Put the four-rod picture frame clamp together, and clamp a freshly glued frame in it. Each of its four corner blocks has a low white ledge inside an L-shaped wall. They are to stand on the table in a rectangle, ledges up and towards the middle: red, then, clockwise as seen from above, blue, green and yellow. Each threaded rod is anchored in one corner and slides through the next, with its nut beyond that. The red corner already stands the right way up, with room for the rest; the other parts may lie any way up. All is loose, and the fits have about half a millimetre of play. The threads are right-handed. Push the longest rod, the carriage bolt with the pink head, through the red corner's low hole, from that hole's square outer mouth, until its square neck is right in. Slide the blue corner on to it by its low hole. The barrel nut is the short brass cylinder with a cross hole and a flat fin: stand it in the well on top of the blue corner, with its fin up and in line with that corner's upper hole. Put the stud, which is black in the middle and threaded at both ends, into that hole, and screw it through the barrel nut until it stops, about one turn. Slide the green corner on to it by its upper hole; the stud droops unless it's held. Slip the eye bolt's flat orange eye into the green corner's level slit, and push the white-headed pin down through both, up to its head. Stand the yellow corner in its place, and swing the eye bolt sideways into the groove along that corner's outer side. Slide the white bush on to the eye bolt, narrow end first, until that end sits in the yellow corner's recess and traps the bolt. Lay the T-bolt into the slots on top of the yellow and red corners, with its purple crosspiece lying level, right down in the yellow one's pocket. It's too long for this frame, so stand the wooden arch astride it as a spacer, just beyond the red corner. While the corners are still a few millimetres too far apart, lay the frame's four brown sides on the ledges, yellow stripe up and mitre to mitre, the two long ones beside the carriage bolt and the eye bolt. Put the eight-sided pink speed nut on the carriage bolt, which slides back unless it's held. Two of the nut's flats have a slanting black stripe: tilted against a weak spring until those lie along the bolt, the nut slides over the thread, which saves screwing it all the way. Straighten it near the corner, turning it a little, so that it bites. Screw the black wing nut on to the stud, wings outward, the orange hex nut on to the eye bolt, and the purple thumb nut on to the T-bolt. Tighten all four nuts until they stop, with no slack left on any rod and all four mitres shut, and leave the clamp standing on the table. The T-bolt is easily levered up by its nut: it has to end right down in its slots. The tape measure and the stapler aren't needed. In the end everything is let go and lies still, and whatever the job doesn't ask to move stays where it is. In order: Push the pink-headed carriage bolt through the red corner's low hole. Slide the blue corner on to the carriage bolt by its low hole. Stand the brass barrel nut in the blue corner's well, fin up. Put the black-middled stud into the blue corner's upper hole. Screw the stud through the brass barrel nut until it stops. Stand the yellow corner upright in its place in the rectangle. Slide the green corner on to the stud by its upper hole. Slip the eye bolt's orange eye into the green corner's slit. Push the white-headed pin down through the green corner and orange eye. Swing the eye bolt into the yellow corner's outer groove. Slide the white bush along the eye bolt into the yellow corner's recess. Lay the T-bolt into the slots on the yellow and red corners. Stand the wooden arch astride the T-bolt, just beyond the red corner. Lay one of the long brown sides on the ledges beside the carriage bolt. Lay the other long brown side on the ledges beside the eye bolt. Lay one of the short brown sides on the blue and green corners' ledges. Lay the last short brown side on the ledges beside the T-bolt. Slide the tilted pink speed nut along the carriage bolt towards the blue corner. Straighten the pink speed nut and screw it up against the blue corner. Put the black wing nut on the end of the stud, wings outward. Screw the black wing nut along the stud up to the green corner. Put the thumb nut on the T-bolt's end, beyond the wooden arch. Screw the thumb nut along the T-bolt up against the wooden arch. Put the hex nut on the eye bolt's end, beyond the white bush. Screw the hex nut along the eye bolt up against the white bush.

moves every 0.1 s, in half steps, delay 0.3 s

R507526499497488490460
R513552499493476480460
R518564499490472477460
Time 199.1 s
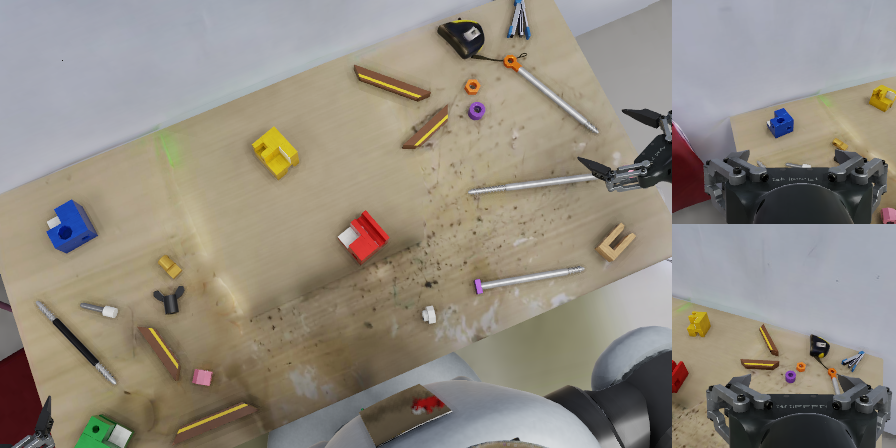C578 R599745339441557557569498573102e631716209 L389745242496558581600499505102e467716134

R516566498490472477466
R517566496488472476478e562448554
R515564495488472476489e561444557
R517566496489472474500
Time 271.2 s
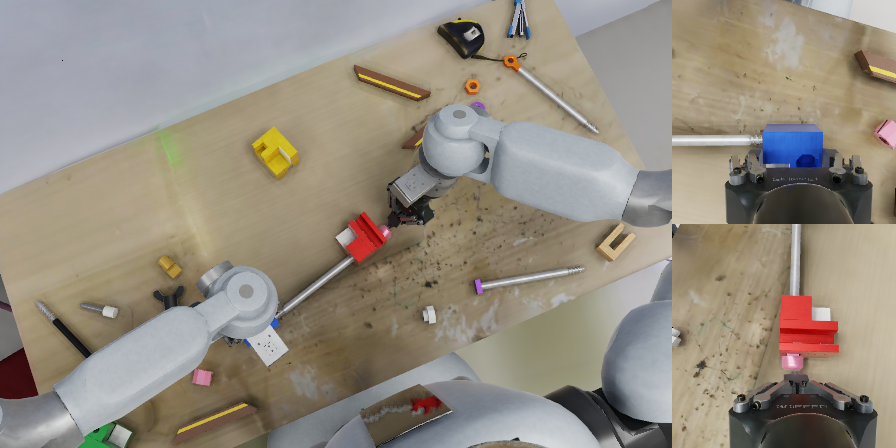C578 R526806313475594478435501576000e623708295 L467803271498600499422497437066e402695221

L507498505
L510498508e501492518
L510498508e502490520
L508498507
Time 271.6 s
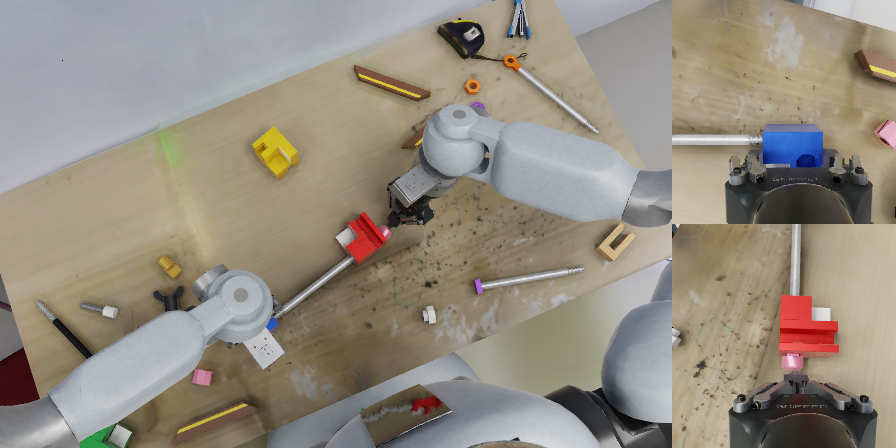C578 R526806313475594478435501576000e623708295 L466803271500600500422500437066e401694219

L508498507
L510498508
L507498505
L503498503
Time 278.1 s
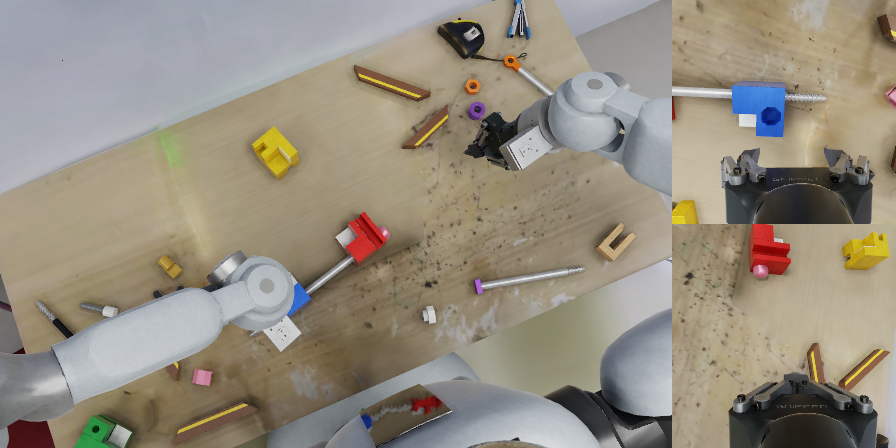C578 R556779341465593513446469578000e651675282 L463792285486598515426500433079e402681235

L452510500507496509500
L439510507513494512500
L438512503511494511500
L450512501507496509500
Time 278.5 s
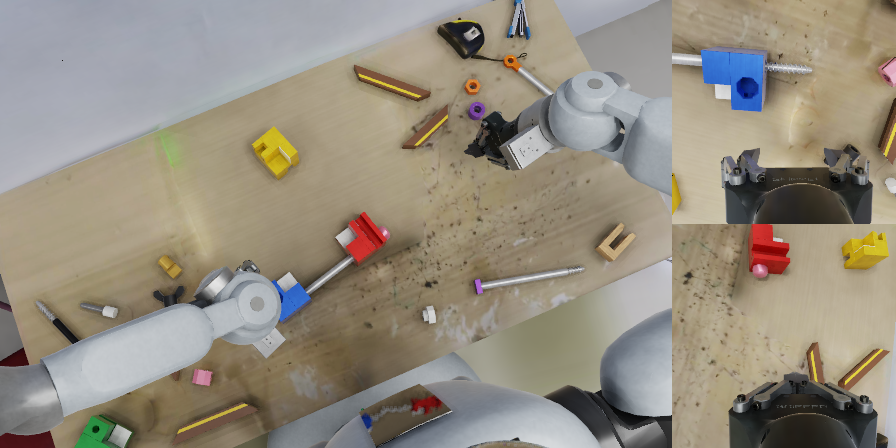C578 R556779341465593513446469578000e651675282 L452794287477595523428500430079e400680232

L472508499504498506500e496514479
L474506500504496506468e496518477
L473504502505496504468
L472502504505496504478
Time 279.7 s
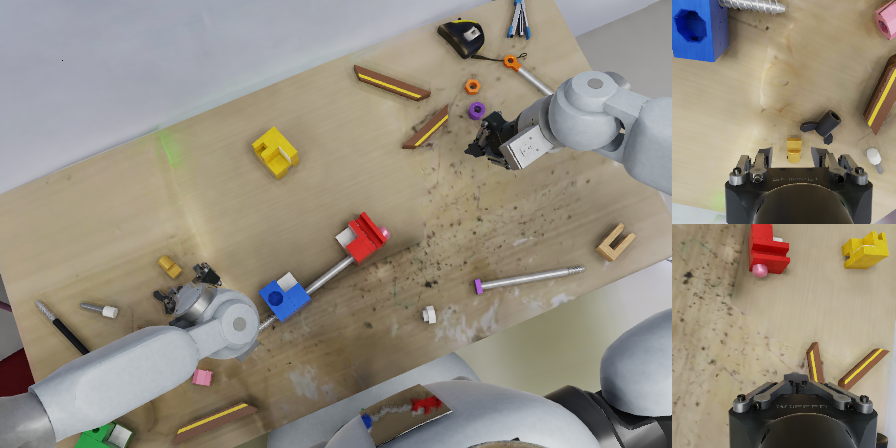C578 R556779341465593513446469578000e651675282 L435796290465587533432501427048e397684223

L493502497e499510487
L495502496e499510487
L495500496
L496500498
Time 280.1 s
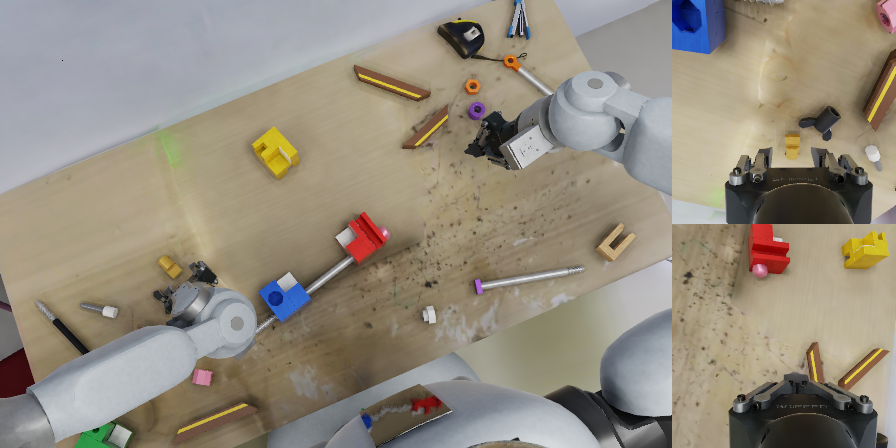C578 R556779341465593513446469578000e651675282 L433796291464587534433501426048e397684223

L496500498
L496500498
L496500498
L496500498
L497500497
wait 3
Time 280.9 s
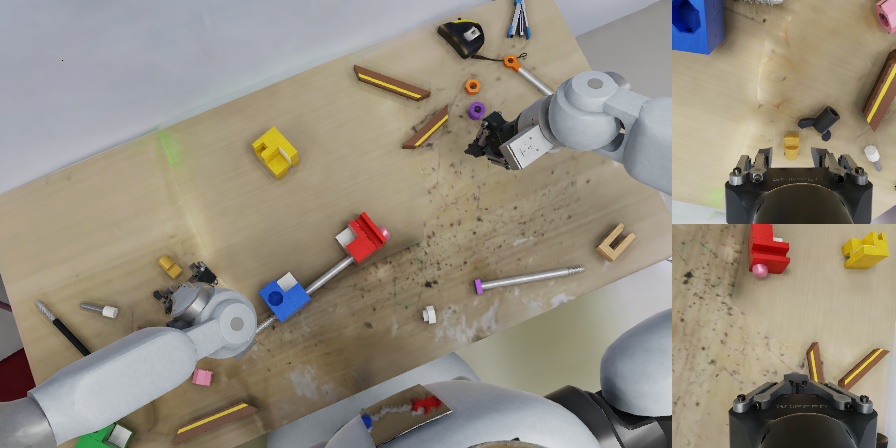C578 R556779341465593513446469578000e651675282 L433796291463587534433500426048e397685221

hold
L490520504503500499500
L481534509505500498500
L474534506
L480528507e503520482
L488526508501500498500e504522484
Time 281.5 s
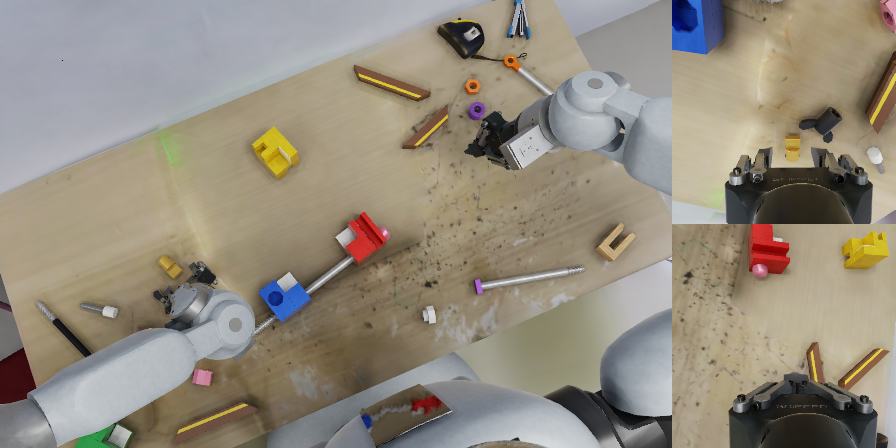C578 R556779341465593513446469578000e651675282 L432799291464587535433502426048e397686220

L490522509
L490516509
L495512507
L500508504
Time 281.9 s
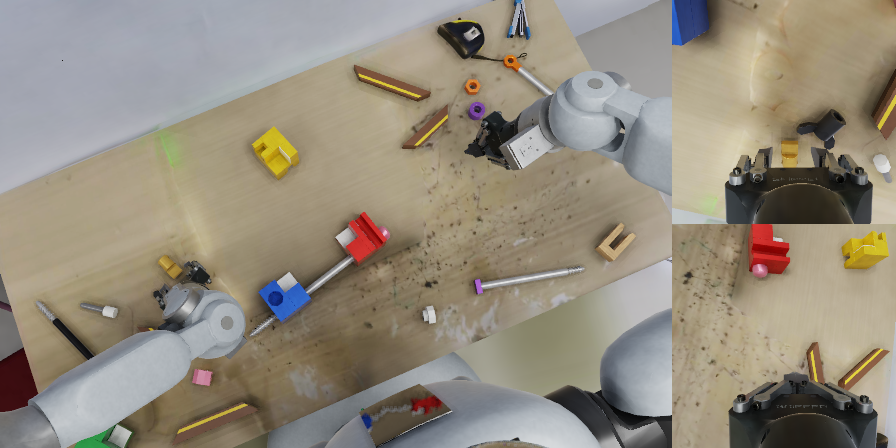C578 R556779341465593513446469578000e651675282 L429804293465586536432504426048e398689218

L500508504e505514493
L503510508e506518492
L500510506
L500510506
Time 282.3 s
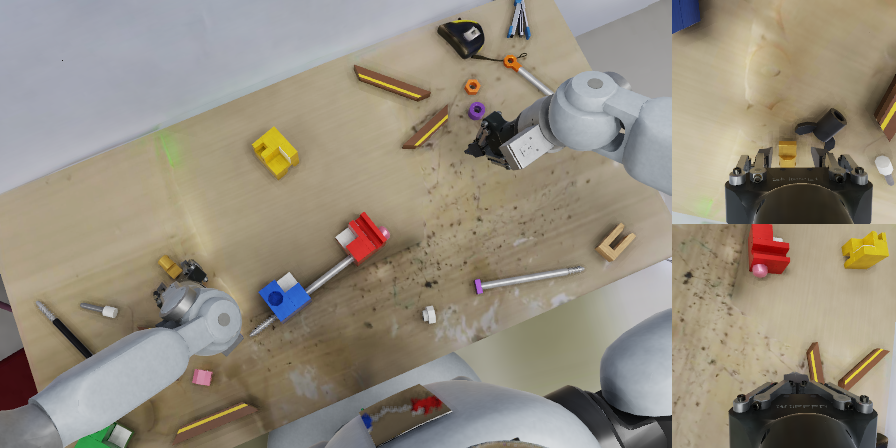C578 R556779341465593513446469578000e651675282 L428806294465586536433504426048e399690218

L502506505
L503502503500500500460
L503500503500500500460
L501500503500500500464
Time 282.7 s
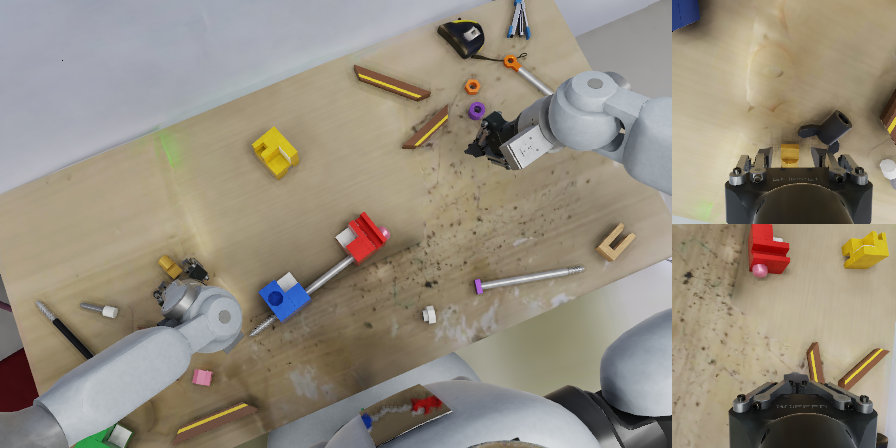C578 R556779341465593513446469578000e651675282 L428808295465586536433503426048e399692217

L501500503500500500479
L501500503500500500479
L501500503500500500479
hold
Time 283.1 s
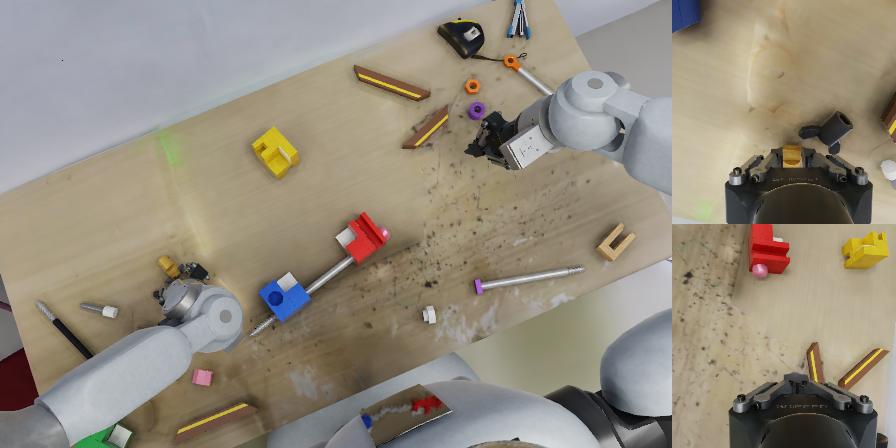C578 R556779341465593513446469578000e651675282 L428808295465587536433503426022e400693217

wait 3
L506470502
L511438505501500498490
L518416503509494489490
L524414495513488479490
L528430490513486473490e478478426
L533444494515486469490e485486425
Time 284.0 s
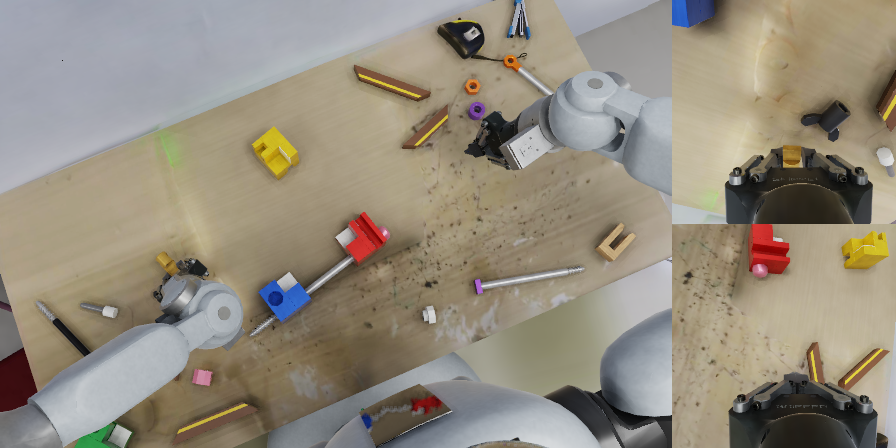C578 R556779341465593513446469578000e651675282 L429800295466587536434505425022e398689216

L531468487513484469490
L529480492513482469490
L528492490510482470490
L525496491510482470490
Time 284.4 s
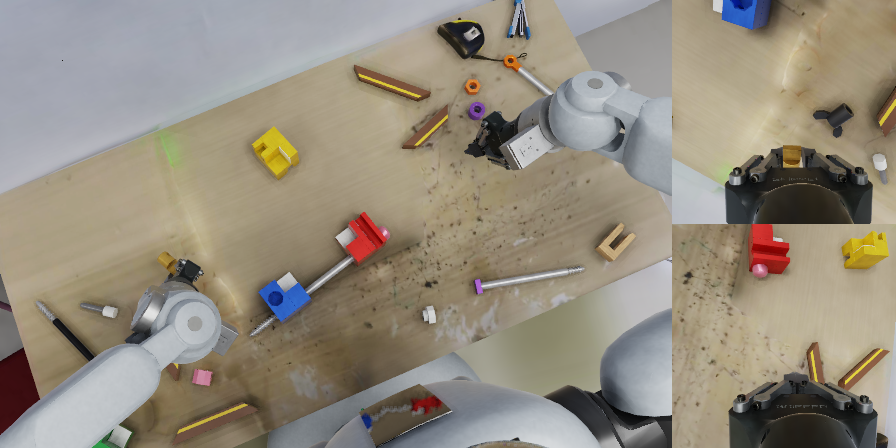C578 R556779341465593513446469578000e651675282 L434788293479589541446524420022e394684203

L528498490508482469490
L525498491508482471490e504502452
L526498494506484470490e506504455
L528500490505484467490
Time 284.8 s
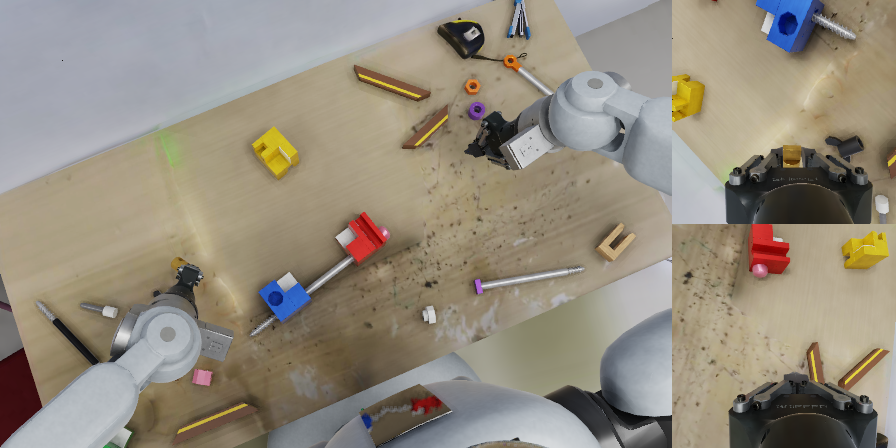C578 R556779341465593513446469578000e651675282 L441787291495589546465541416022e393682193

L523498492506482470490
L522500489504482469490
L525500491502484468490
L521502491500484470490
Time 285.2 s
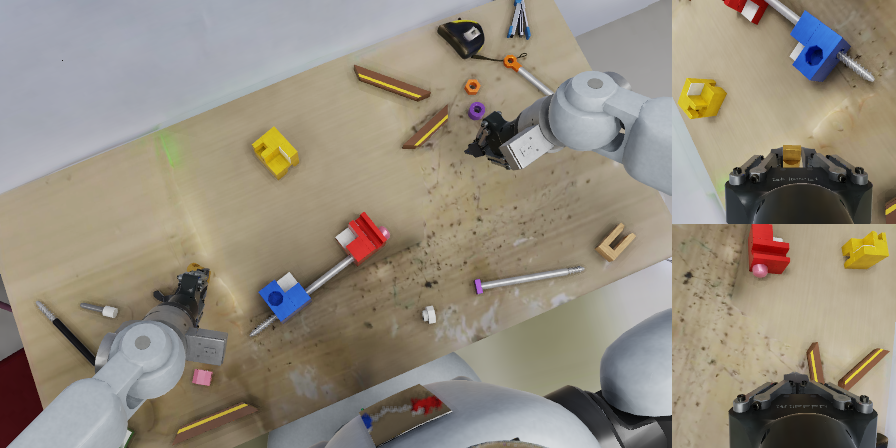C578 R556779341465593513446469578000e651675282 L447786290510586550487551415022e394682185

L523500492498484467490
L520500493498484467490
L518502492498484469490
L521502491498486469490
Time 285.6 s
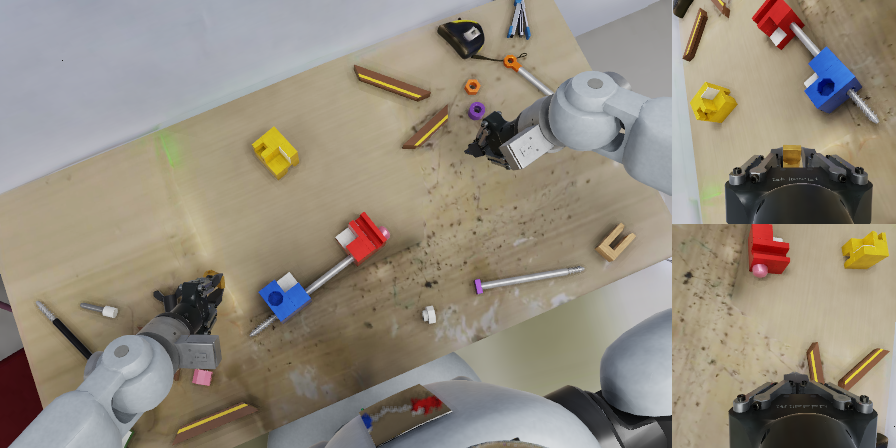C578 R556779341465593513446469578000e651675282 L454786288525581553511552415022e394681180

L523502490496486468490
L522504489493486469490
L521502491493488469490
L523502492492488467490e509518489
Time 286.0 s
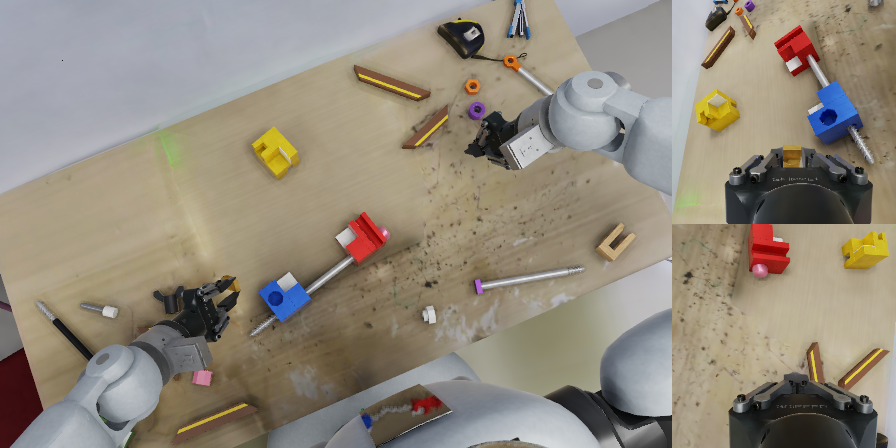C578 R556779341465593513446469578000e651675282 L460786287538575554530546416022e394680178

L525504493492488467490e510522491
L525506491490490468490
L523506492489492469490
L519506495492492473490
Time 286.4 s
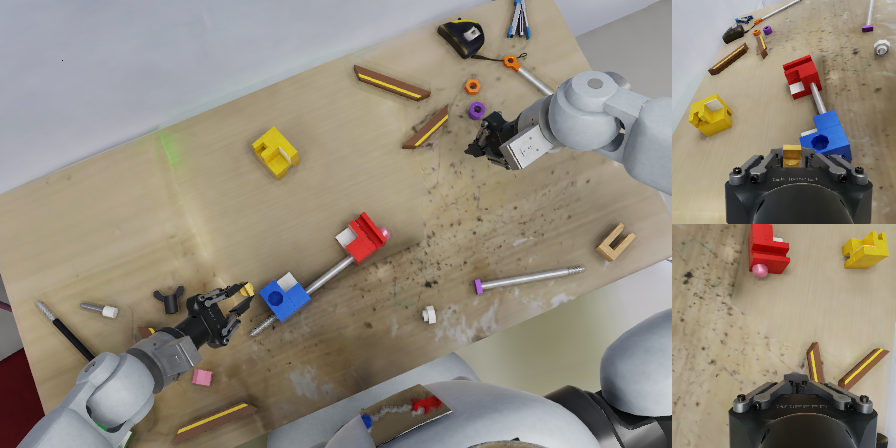C578 R556779341465593513446469578000e651675282 L465786285551567555548531418022e395682176

L513506495492494482490
L511504494495496487490
L512500496496498490490
L512502496497498492490
